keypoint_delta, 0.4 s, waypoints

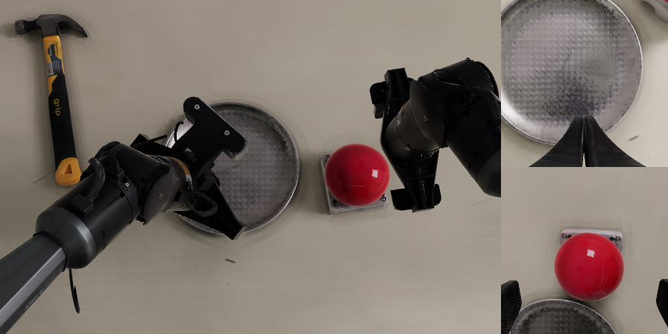R 178 732 269, -1 99 13, 15 13 -98, 100. L -54 761 235, 25 93 27, 73 0 -68, 0. Camera 877, 0 95 32, 100 0 0

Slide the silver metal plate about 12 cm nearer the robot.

R494508507510508490503496488 L511507503500502493501502494
